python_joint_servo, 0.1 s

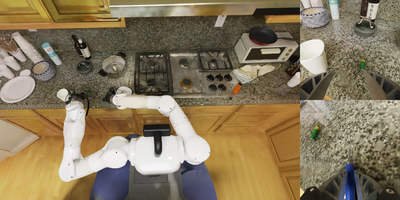R joints -1 -112 -18 -56 146 5 -37, 476 378 6, 49 56 -67, 40 -82 -40, 12. L joints 125 -30 -144 -120 -103 53 48, 427 552 142, 74 35 -57, 43 -90 0, 47. Camera -160 18 1092, 49 1 -87, 0 -100 -2
right.servo_j([-0.013, -1.955, -0.306, -0.984, 2.554, 0.079, -0.639])
right.gripper.move(0.012)
left.servo_j([2.185, -0.520, -2.517, -2.091, -1.794, 0.925, 0.842])
left.gripper.move(0.047)

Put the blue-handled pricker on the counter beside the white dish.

right.servo_j([-0.028, -1.956, -0.309, -0.972, 2.547, 0.081, -0.638])
right.gripper.move(0.000)
left.gripper.move(0.046)
